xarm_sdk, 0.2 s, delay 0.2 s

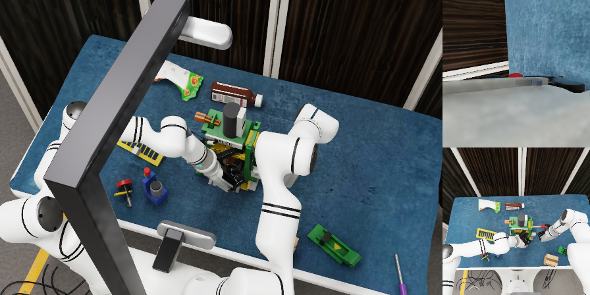R 466 -177 157, 87 -1 -50, -50 1 -87, 17, tips -14 81 137, -25 116 136, -27 81 80, -45 84 77, -63 89 72. L 446 -56 135, 89 -44 -13, -15 -1 -99, 18, tips 11 84 137, 24 119 137, 30 85 81, 49 88 78, 67 93 74. Camera -295 -242 1502, 47 16 -87, 31 -95 0
right.set_servo_cartesian([466.4, -176.7, 157.3, -119.9, 0.1, -91.0])
right.set_gripper_position(138)
right.move_thumb(-13.7, 81.2, 137.4)
right.move_index(-25.1, 115.8, 136.1)
right.move_middle(-27.2, 80.6, 80.3)
right.move_ring(-45.2, 84.1, 76.9)
right.move_little(-63.2, 88.6, 71.8)
left.set_servo_cartesian([445.8, -56.1, 134.6, -97.4, -4.2, -115.6])
left.set_gripper_position(145)
left.move_thumb(10.8, 83.6, 137.2)
left.move_index(24.4, 119.0, 136.6)
left.move_middle(30.4, 85.3, 81.1)
left.move_ring(48.8, 88.4, 78.5)
left.move_little(66.5, 93.2, 74.0)

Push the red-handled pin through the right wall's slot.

right.set_servo_cartesian([466.8, -165.6, 157.4, -119.9, 0.1, -90.9])
right.set_gripper_position(0)
right.move_thumb(-13.7, 80.9, 137.6)
right.move_index(-25.1, 115.9, 136.2)
right.move_little(-63.2, 88.6, 71.7)
left.set_servo_cartesian([445.8, -56.1, 134.6, -97.4, -4.1, -115.6])
left.set_gripper_position(0)
left.move_thumb(10.8, 83.4, 137.3)
left.move_index(24.3, 118.1, 136.2)
left.move_ring(48.8, 88.4, 78.4)
